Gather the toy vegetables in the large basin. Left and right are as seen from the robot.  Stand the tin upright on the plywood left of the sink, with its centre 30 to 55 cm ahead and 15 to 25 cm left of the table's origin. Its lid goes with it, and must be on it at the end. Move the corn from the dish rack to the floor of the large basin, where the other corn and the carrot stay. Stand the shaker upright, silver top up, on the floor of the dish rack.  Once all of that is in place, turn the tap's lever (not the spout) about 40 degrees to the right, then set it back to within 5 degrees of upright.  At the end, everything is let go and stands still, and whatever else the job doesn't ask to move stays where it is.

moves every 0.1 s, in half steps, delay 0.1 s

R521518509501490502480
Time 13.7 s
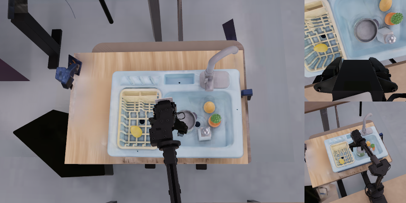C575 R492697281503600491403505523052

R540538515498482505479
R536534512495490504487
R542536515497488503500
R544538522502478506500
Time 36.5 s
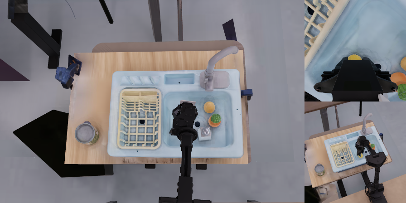C575 R500726286491599491422487438033

hold
hold
hold
hold
hold
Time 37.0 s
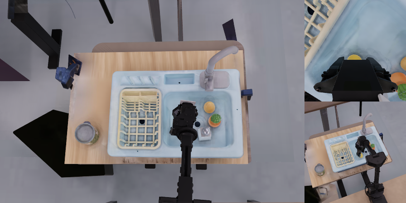C575 R500726286491599491422487438043

hold
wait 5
R505464502503504501500
R509428507504508500500
R521400505504510499500
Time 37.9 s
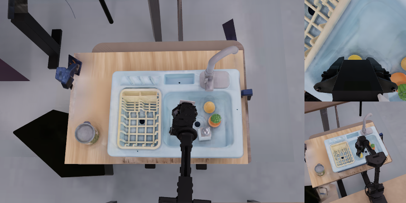C575 R499724286491599490422487439043

R532380505505510496500
R535420498504522494500
R535462491504534492500
R533486486502536493500
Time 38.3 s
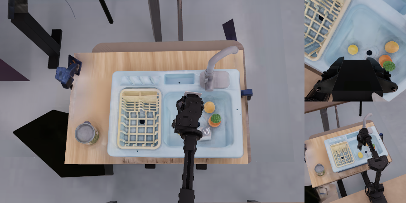C575 R503707288492600495415490448043

R534494481501536491500
R534498483502536493500
R538498486504538494500
R538498488504536492500
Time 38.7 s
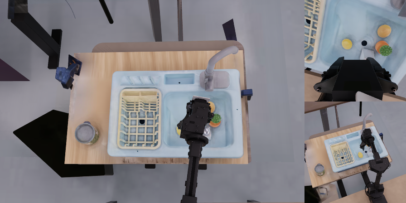C575 R509707285495600496405494471043

R535498485502530493500
R528498490502522495500
R522498490503520497500
R523498492503518497500
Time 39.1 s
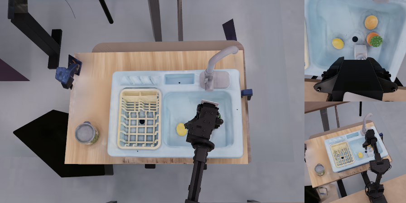C575 R514707283498600498401497489043

R523498492502518495500
R521498492500518496500
R514496493501512497500
R509500495
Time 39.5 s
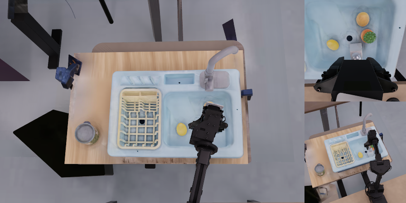C575 R517707282499600499400499501043

R504500499499500498500
hold
R503500497
hold
hold
R504500499
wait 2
R504498499
hold
R504518499499502503500
R504540499495504504500
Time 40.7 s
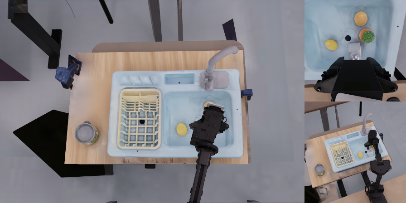C575 R518707282500600500400500502043

R505544496495504504500
R503538497495504504500
R501526497
R499518498
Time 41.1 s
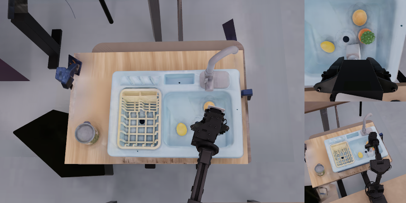C575 R518713282500600499400500503043

R500512500499500503460
R500508500499500503460
R500504500501502502471
R498504501501502502477
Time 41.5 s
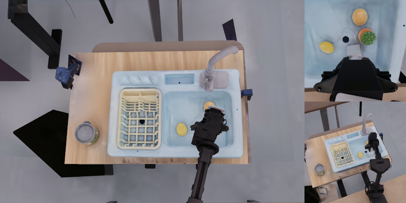C575 R519714282499600498400500503024

R498504501501502502477
R500506500499502503477
R501476502503500501490
R499452503
R500422500504500500490
R501404502508502499490
R500406500508502499490
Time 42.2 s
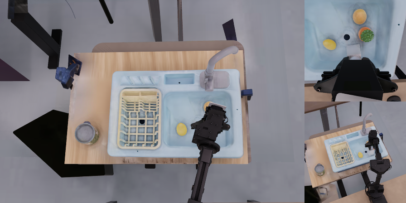C575 R518706282499600497400499503024

R500420500
R496460501502498499490
R494488502
R493500498
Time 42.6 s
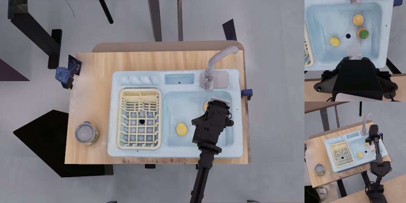C575 R519694283500600500400500503024

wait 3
R497496499
R472496500499496503490
R444498499499494503490
R424498502499490503490
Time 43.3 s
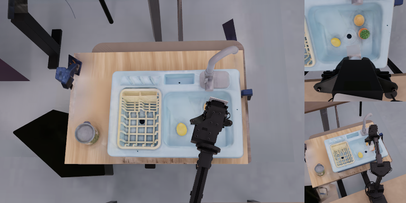C575 R516694283499600500400499504024

R417498501499486503490
R423498501498486501490
R426500502497488499490
R423502505496488500490
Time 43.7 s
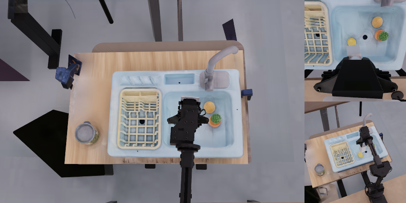C575 R502693284499600500400499499024

R432504506496488500490
R430506507495488498490
R427506510497488497490
R426508508495486498490
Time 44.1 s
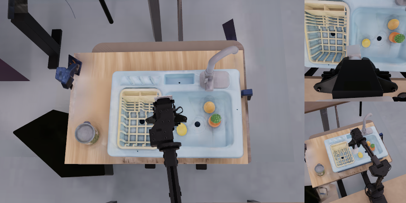C575 R488692285498600500400498494024

R427516505496486500490
R426520506497486499490
R432520506499486498490
R450542503499490498490
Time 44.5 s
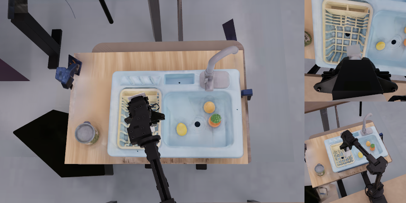C575 R475695285499600498401499487024

R467558504
R478558499
R489540498
R495532498
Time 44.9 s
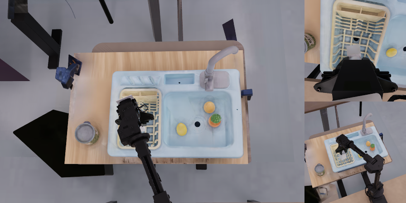C575 R468703286499600499401499484024

R499532498
R499534498
R502530499
R502522499497498499490
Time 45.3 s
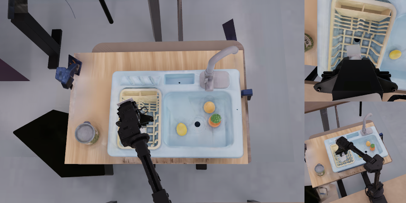C575 R468707286499600499401499484024

R499520498
R500520500
R500522500
R500512500
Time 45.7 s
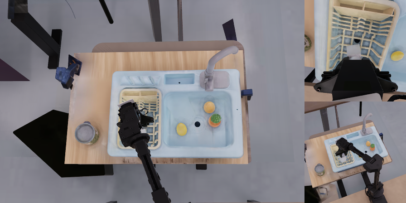C575 R468710286499600499401499484024

R500502500500500500490
R500500500502500499519
R500500500500500500519
R500502500500500500516
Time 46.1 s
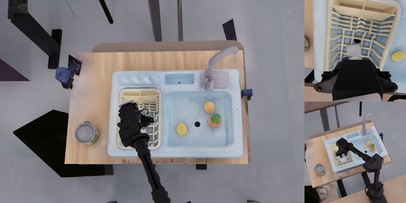C575 R468711286499600499401499484033

hold
hold
R500504500
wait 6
R501468502503500501500
R501434504
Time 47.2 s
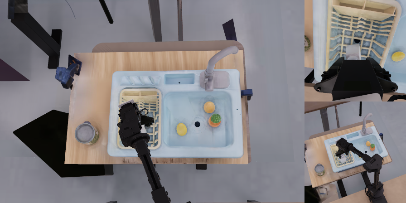C575 R468711286499600498401499484041

R523412511505500502500
R540404522510500503500
R559434527520506503489
R574466534531512503489
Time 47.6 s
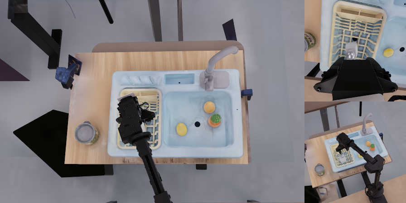C575 R471698288498600501401499483040

R578482533531512503493
R579488530526512501500
R569490526522510501500
R567488526522510501500
